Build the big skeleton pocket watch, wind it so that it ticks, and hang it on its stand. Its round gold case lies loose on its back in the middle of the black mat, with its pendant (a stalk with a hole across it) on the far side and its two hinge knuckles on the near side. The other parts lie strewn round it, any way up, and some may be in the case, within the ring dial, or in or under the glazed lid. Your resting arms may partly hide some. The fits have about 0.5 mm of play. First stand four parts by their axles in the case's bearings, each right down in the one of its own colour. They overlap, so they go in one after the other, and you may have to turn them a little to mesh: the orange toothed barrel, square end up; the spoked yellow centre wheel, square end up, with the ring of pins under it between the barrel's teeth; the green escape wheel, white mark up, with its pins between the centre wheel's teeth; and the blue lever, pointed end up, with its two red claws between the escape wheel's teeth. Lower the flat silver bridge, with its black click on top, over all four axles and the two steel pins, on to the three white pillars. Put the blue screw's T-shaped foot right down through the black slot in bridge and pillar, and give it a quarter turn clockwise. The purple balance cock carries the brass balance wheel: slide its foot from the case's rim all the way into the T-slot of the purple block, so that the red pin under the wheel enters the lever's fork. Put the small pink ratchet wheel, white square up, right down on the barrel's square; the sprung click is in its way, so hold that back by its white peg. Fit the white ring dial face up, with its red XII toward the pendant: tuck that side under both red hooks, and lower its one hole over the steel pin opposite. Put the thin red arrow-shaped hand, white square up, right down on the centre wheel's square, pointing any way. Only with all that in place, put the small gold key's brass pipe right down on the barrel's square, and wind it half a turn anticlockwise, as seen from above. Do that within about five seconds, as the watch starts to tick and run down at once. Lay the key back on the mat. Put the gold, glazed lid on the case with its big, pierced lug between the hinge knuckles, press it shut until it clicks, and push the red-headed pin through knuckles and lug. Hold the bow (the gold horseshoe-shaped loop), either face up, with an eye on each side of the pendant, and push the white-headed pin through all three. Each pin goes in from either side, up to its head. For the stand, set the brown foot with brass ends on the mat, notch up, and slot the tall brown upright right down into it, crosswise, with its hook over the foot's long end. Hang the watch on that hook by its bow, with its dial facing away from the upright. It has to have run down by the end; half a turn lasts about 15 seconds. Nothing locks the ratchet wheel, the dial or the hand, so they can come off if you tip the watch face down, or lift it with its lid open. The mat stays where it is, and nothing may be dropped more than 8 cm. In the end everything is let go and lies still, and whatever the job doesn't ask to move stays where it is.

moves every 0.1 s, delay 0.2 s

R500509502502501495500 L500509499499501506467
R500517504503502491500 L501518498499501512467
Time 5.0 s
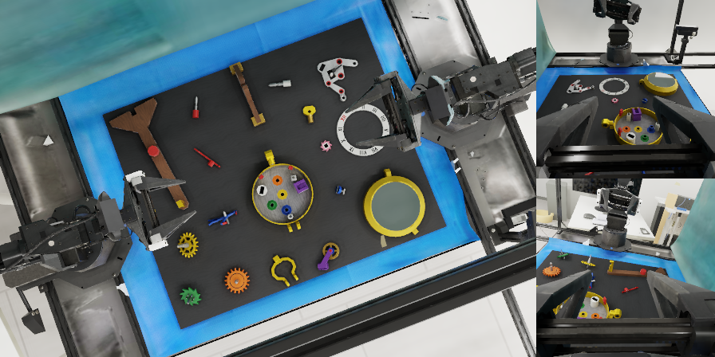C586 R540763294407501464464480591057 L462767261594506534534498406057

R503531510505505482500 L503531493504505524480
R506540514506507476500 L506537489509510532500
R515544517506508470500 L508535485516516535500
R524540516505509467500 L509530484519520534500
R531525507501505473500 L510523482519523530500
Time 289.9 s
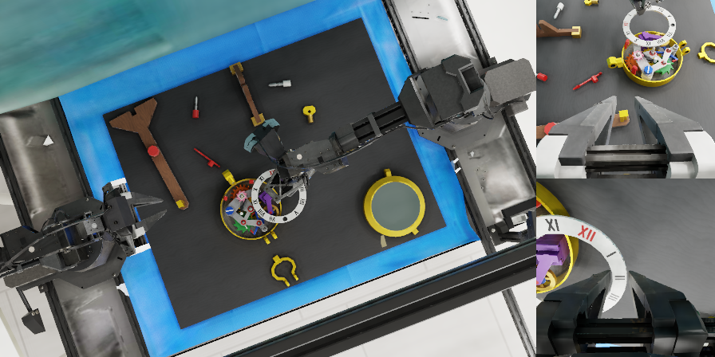C586 R516825275504600496569500572015 L446790257576558530537500407018

R486495496499496502490
R487496496499496502490
R486496496499495502490
R485496496498495502490
R485495497498496502490
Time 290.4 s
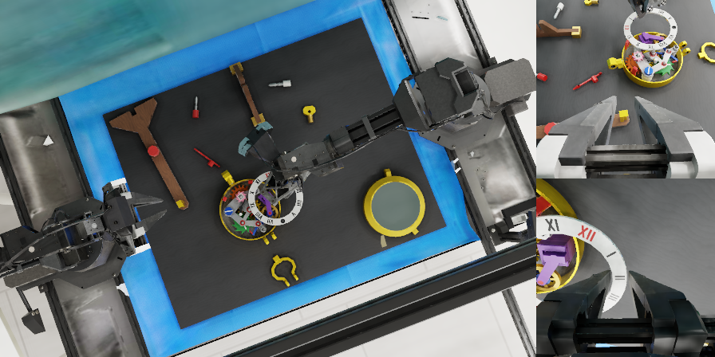C586 R513825273504600496566500575015 L446790257576558530537500407018

R485495498499497502490
R485495497499496502490
R485495496498496503490
R484494497498496503490
R484494497498496503490
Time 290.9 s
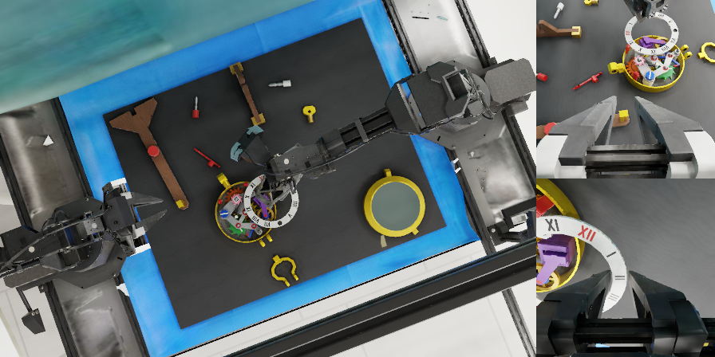C586 R509825272505600496560500580015 L446790257576558530537500407018

R484494497498496503490
R484494497498496503490
R485494497499496502490
R485494497499496502490
R485494497498497502490
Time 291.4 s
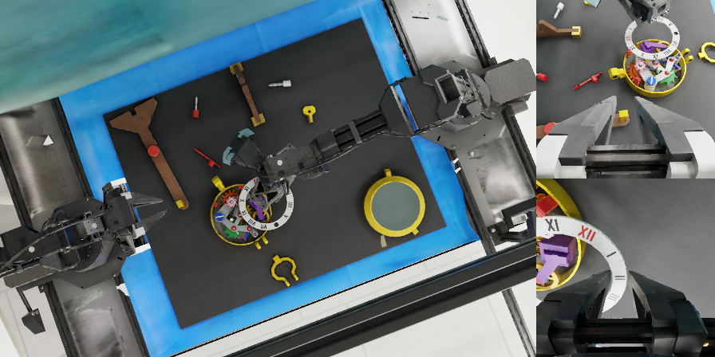C586 R506825272505600496556501583015 L446790257576558530537500407018

R484494497498497503490
R484494497498496503490
R484493497498496503490
R485493497498496503490
R484492497498496503490
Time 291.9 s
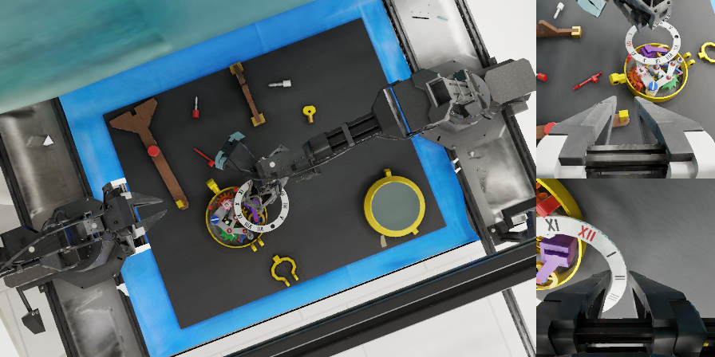C586 R503826271505600496551501586015 L446790257576558530537500407018

R484493497498496503490
R485493496498496503490
R484493497498496503490
R485493497498496503490
R484492497498497503490
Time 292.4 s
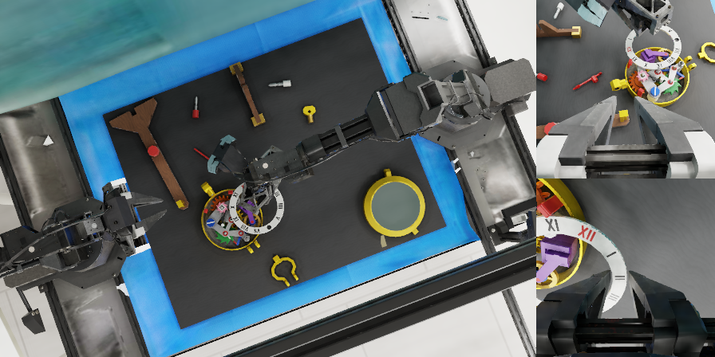C586 R499826270505600496545502589015 L446790257576558530537500407018

R486493497499497503490
R487494497500497503490
R493497500502498503490
R499501501504498503490
R500502501505499503490
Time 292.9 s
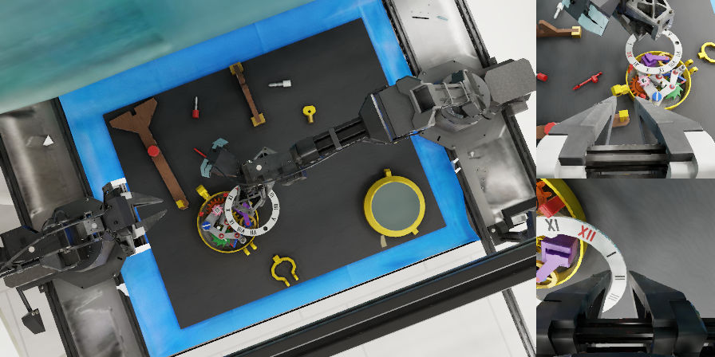C586 R496826269505600497542501591015 L446790257576558530537500407018

R500501501505500504490
R498498500503500503490
R496494500501499503490
R496494499
R497494499
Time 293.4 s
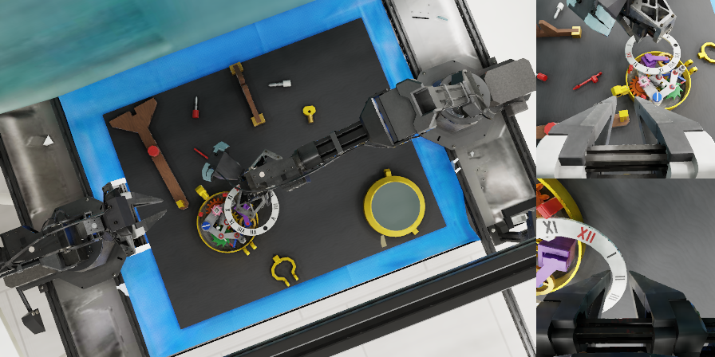C586 R496827270501600502541498591015 L446790257576558530537500407018

R497494499
R497494500
R497494499
R497494499
R497494499
R497494499
R497494499
R498495499
R498495499
R498496499
R498496499
R498496499
R498496499
R498496499
R499496499
R499498500
hold
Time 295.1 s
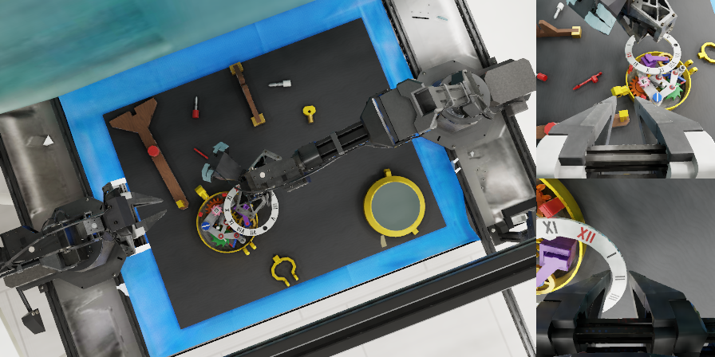C586 R495827269500600502541498591015 L446790257576558530537500407018

hold
hold
R506501501501500499490 L508507499497500502532
R510501504 L516515499494501504532
R513491505 L524532488488501513519
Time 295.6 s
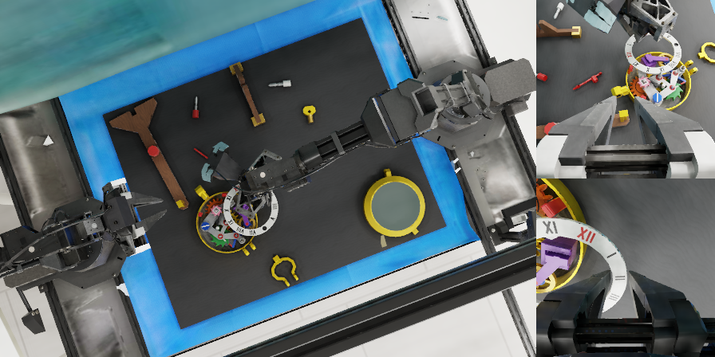C586 R495826269500600502541498591015 L446791257575559530537499407030

R515484506 L529544479482499521500
R519481507501500497490 L527556467483500528500
R522482508501500496490 L522562465487498531500
R537489515500499494490 L513561468493497529500
R550496521500497493490 L508556471498497525500
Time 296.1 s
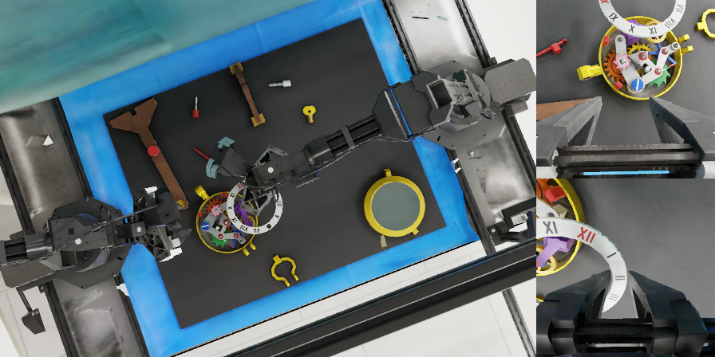C586 R499817271498600501541500591015 L457812247550586513543488411049

R559500525499497493490 L505543481501499517500
R561502528499497493490 L503534489502500511500
R563504529499497492490 L506517498501500504500
R563505530500497491490 L510505502
R559505528500497491490 L512498505
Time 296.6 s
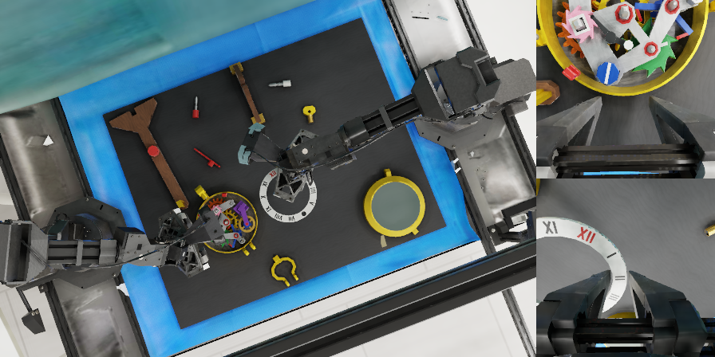C586 R521812280503600499535500594015 L458833239523597512548499412049

R555506526499498492490 L513496508
R544508521500499492490 L519495511
R535510516500500493490 L525494514
R520510509501500494490 L529494516
R509508505501500496490 L530493517
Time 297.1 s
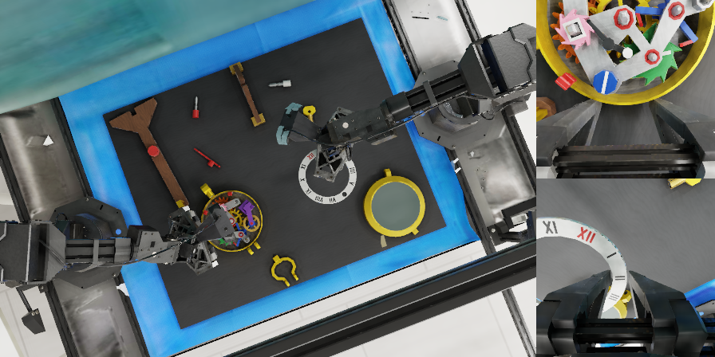C586 R538809289507600497532501595015 L463834241523597512547499412049

R506510503501500495490 L530493517
R506510503501500495490 L529493517
R507511503501500495490 L529493517
R507511503501501495490 L530492518
R506510504501501495490 L530491518
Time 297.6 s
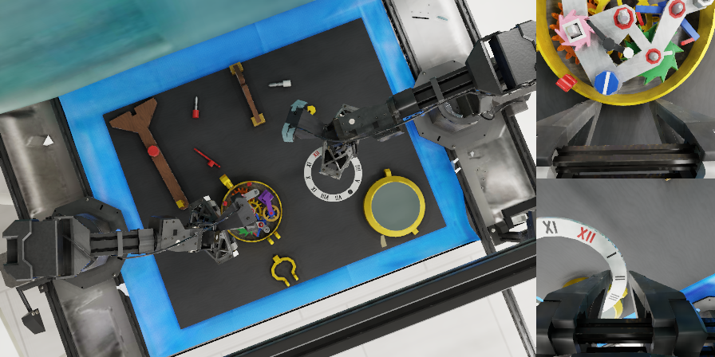C586 R540809290507600496531501595015 L476834247523597511547499412049

R506511503502501495490 L529491518
R506511503502501495490 L529490518
R505510502501500496490 L530490518501499497500
R504507502 L527490517501499497500
R502504501 L525489516501499497500
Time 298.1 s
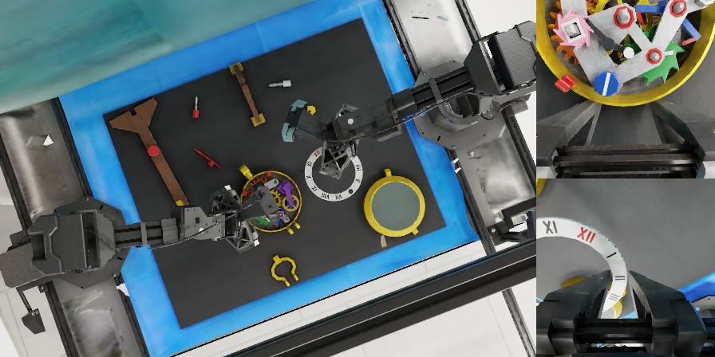C586 R541810290509600497531500595015 L486835253522597511547499412049

L513491511501500498500
L503493508501500499500
L500492505
L500491505
L501490505
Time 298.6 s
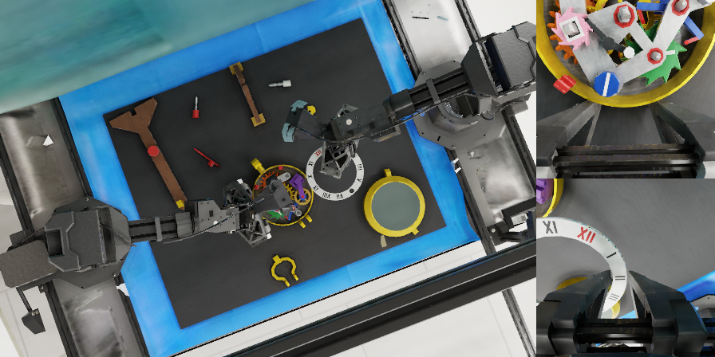C586 R541811291511599497531499595015 L492835256522597512547500412050

L501490505
L501490505
L501490505
L501491504
L502491503
L501494502
L501496501
L501498500
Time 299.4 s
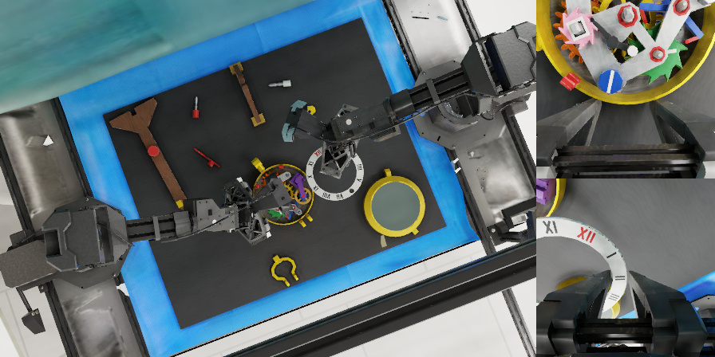C586 R541811291511599497531499595015 L492834257522597512547500412050

hold
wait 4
L494493496499500502500
L487487493499499505500
R486495495 L478478493500500503500
R473491489500500502490 L471473491500501500500
